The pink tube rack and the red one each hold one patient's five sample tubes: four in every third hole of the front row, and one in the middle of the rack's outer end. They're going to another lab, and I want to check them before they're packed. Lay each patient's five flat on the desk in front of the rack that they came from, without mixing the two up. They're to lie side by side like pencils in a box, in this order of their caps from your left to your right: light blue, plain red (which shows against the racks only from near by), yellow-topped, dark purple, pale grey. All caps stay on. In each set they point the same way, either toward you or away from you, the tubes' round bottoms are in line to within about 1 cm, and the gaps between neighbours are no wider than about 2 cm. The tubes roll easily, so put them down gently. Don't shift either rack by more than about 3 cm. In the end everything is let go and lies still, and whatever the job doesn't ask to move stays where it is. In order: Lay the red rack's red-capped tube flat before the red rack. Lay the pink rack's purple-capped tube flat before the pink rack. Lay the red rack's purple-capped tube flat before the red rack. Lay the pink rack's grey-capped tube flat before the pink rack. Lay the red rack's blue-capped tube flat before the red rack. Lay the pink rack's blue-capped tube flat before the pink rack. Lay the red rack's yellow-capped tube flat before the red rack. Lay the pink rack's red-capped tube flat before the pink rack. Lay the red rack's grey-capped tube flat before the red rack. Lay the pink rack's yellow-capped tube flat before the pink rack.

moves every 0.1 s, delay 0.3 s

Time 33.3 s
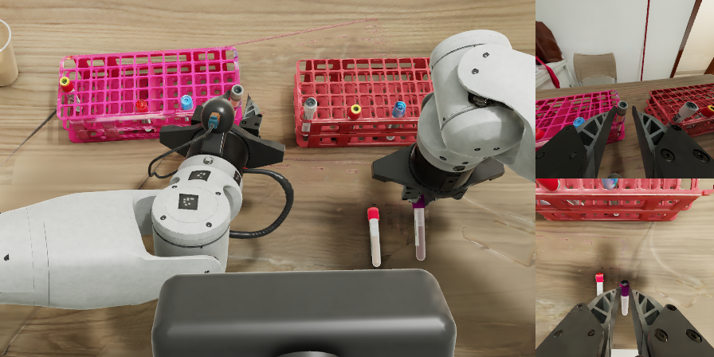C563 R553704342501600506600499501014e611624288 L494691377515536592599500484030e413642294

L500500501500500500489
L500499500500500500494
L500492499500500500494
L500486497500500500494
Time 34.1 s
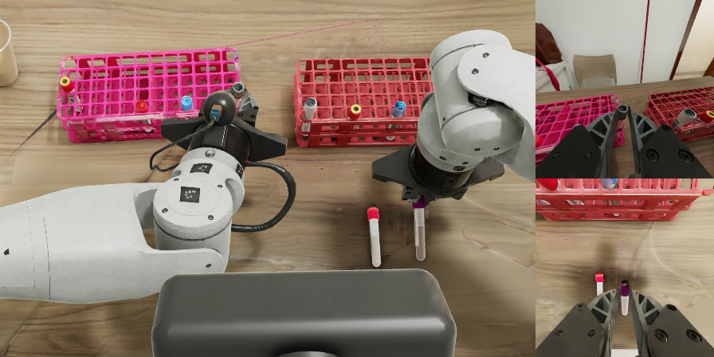C563 R553704342501600506600499501014e611624288 L495686377515536592599500484016e412640294

R500500500500500500504 L497467492496499501490e493493498
L494480489490498501490
L489490486482497503490
L485497483475496504490
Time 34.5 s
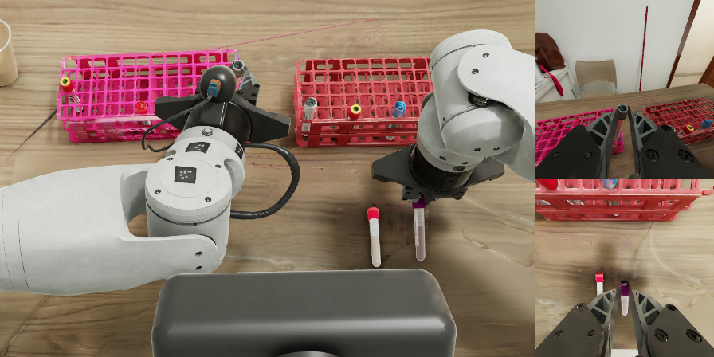C563 R553704342501600506600499501014e611624288 L494672373515539591599500484016e409636295

L483511480471495504490
L482525479468495504490
L481540478467495504490
L480546479467494504490
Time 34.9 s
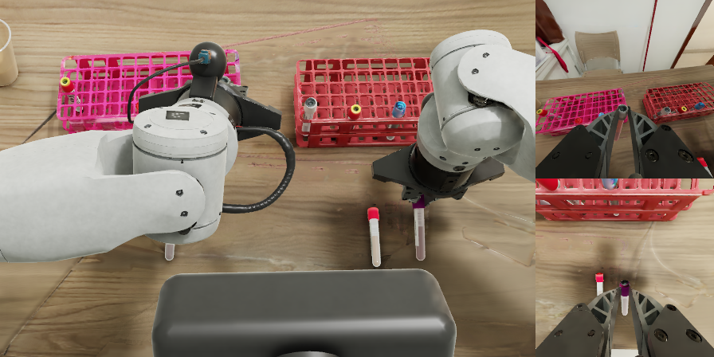C563 R553704342501600506600499501014e611624288 L489674364508570571599500489016e408632296

L481544479468495503490
L483538481471495502490e507488511
L487524488479496501490e505483511
L489510495487497502490
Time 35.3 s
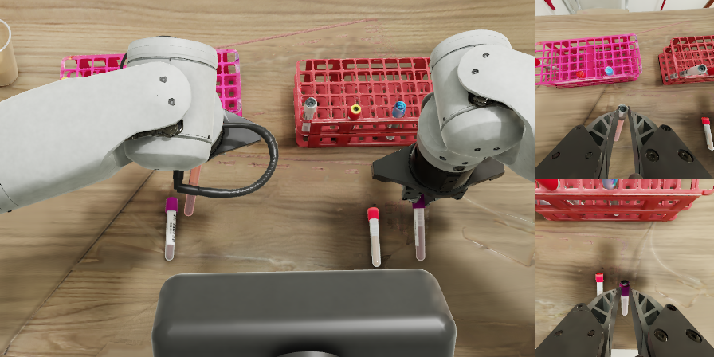C563 R553704342501600506600499501014e611624288 L482693353502596528600499496016e410630299

L496502499494499501490
hold
hold
hold
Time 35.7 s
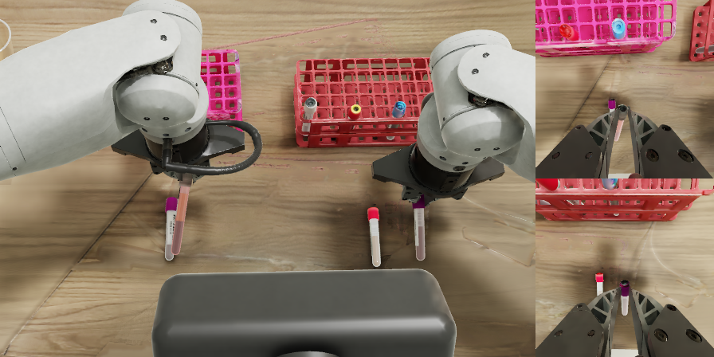C563 R553704342501600506600499501014e611624288 L478700349500600506600500501015e412627302

hold
R500507500 L500509502500498500490
R500513500 L500518505500497500490
R500518501 L500525506
R500519503 L501526508e508497507
R500517502e496500506 L501523506e507494507
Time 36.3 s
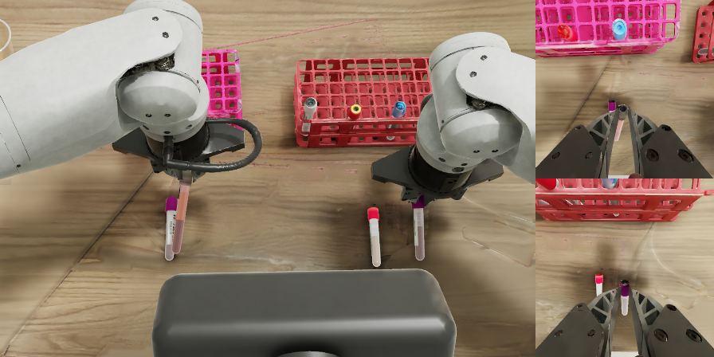C563 R553706343501600506600499501014e611625288 L478703350500600506600500503015e413627303

R500516501498501500490e496499506 L498519506
R501511501 L499514503
R501507501500500500504 L500510499
R501505500500500500514 L500506498500500500514
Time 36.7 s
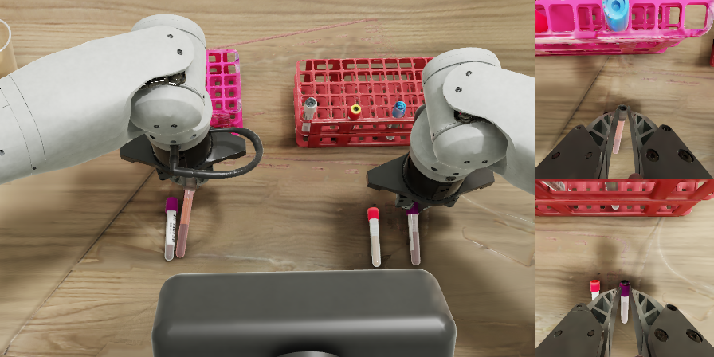C563 R552713344500600505600500500014e610626290 L478712353500600506600499503015e416628304

R501503499500500500505 L500504499500500500505e501493503
L500503499e501492503
L499499502
hold
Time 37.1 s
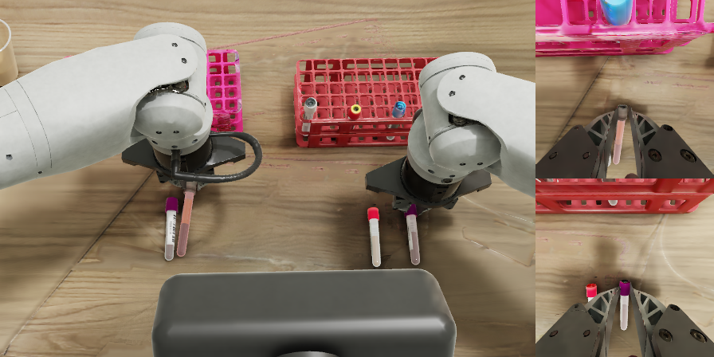C563 R552715344501600505600499500023e609627290 L478715353500600505600499503023e417628304

hold
hold
R501492500 L501491500
R500483500 L500482500
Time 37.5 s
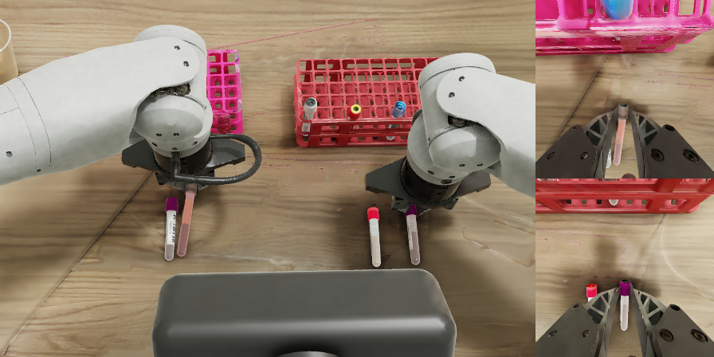C563 R552715344500600505600500501019e609626290 L478715353500600506600500503020e416626305

R500471506505500500500 L500471505506501500500
R499464510511499500500 L499466508511501500500
R498466516521498499510 L499467511520503499510
R497469521528497499510 L498471515527504499510e476488485
R494477519530497501506 L498478513531505498506e476495481
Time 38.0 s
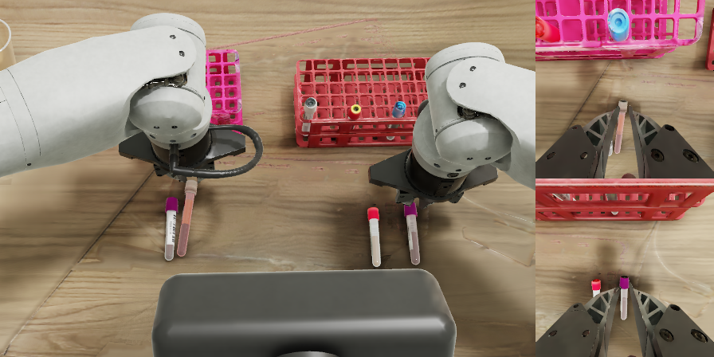C563 R553706345500599512600500500019e612624287 L478705354500599513600500503020e413623303

R494482520533497501500 L497482514534506498500
R495491517533496500500 L497492510533506498500
R495497516532496501500 L497498509532506497500
R496504514529497501500 L497505507529505497500
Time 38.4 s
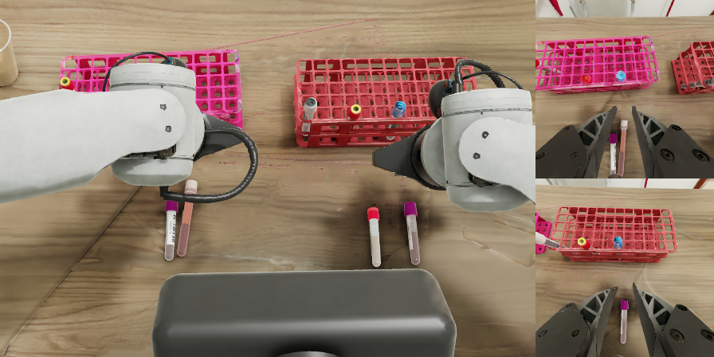C563 R551694357499582557600499503029e617623279 L477694363503582557600499496030e405622297

R498508512527498501500 L496509506527504497500
R498510509519498501500 L497510504519503498500e500522489
R500511505511499500500 L498512501511502499500e501518492
R500504504506500500500 L499506500505501499500
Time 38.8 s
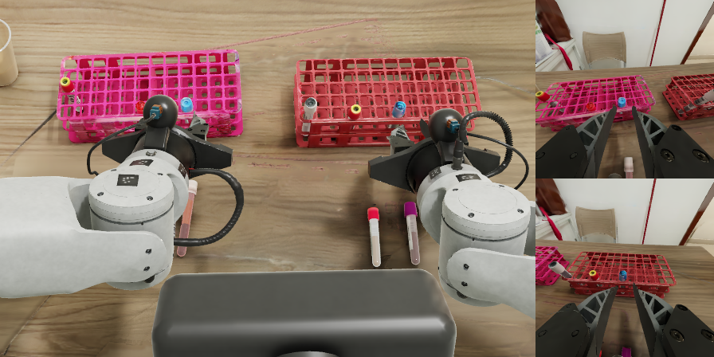C563 R549690366493545589600500508029e618627274 L477690370511544589599499489030e401627291

R501504500 L500505498
hold
hold
hold
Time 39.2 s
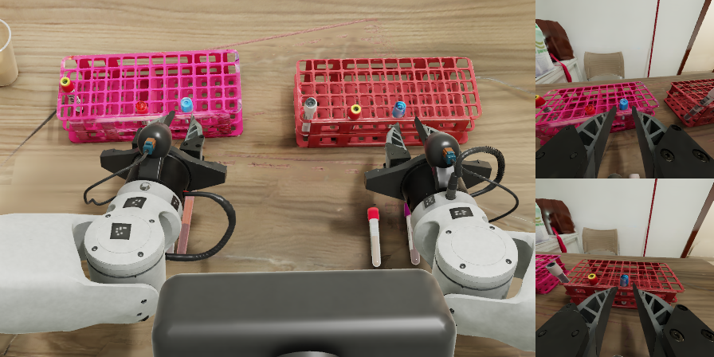C563 R549693367492536593600500509029e616631275 L476693370513536593599500487030e402632289

R500503509 L502504507
R499506517 L504507514
R498505520 L503506515
R499504518 L503505514
R500502512 L502503510
R500501508 L501501506
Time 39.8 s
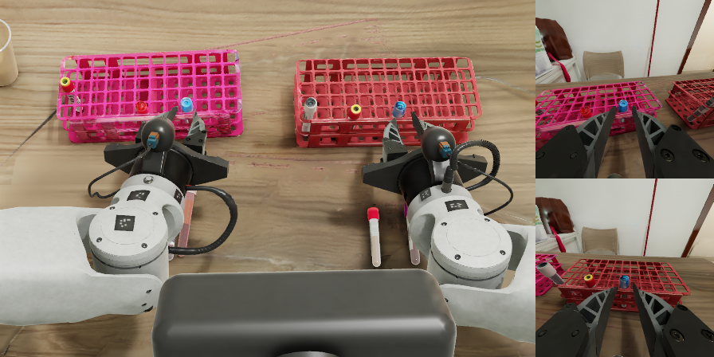C563 R548695372492536593600500509029e615633277 L477696374513536592599500486030e403633290

R500500505500500500479 L501500503501500499479
R499499503500500500479 L500500502501500499479
R500498502500500500489 L500500501500500500489
R500497502500500500494 L500499500500500500495
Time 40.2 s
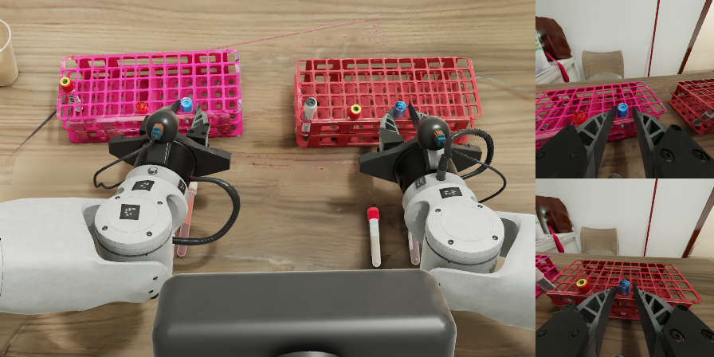C563 R548697375492536593600500508019e613634279 L477697377513536593599500486020e405634291

R500490501500500500494 L500492499500500500495
R500484499501500500494 L500486499500500500494
R500471498 L499472499
R500463497 L499463498500499500504
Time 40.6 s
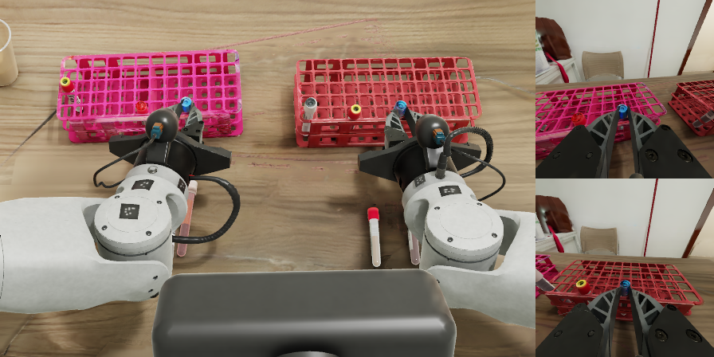C563 R548696375492537593600500509014e614633278 L478696377513536592599500486015e404633291

R499457498 L500457499
R499458498 L500457499501500500490e489489492
R497467494495500500490 L495467495496499501504e488489490
R495476490490501500490e504492494 L490479490490498501500
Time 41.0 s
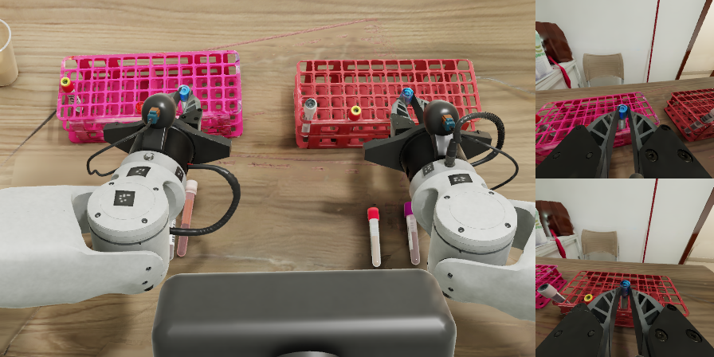C563 R548683373492536593600500508014e617628276 L478684375513537592599500486015e401628289

R489485484483501500504e500496502 L484489484482497502500
R485497477475502500500 L477496479476496503500
R481511474471501500490 L473510476472496504500
R480524473469501500490 L471525474469496504500
